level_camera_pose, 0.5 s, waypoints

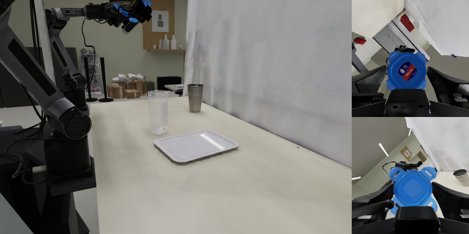R -146 -149 816, -4 -1 100, 76 65 4, 88. L -152 -146 822, 58 4 -81, 60 -70 39, 99. Camera 323, 0 29 96, 100 0 0
R463463454496499600576565504088 L462463456558504419560430539099

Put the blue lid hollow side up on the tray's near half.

R463463454496499600576565504083 L458464461559507420558427536099
